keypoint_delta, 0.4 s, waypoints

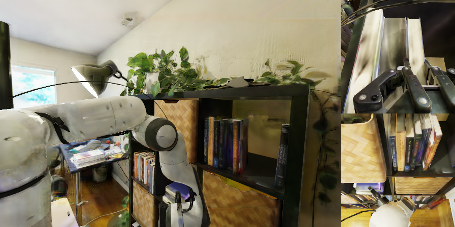R 51 562 807, -1 2 100, -1 -100 2, 26. Camera 653, 0 7 100, 100 -2 0

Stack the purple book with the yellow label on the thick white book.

R515501520501475501503526500
